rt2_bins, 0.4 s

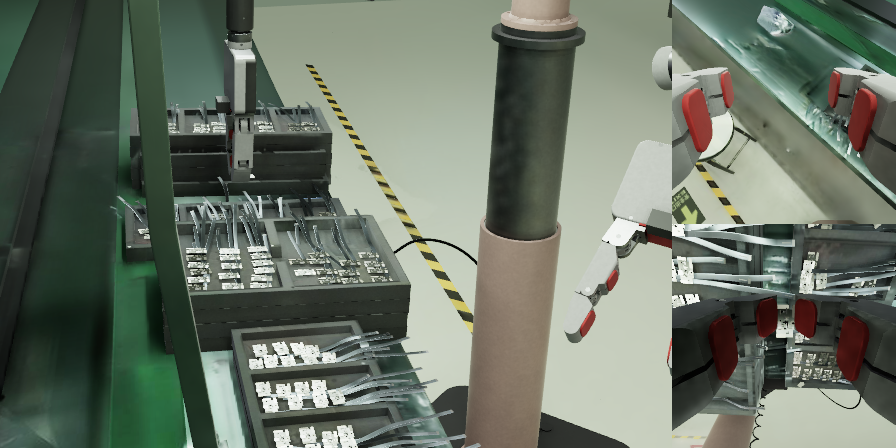R 259 -497 186, 4 -4 -100, -67 -74 0, 16. L 619 403 300, 75 -1 -66, 0 -100 2, 106. Base. Camera 1570 667 890, -74 -52 -42, -58 82 0

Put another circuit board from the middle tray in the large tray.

0 142 165 116 133 130 125 217 128 128 128 128 128 128 1 128 128 128
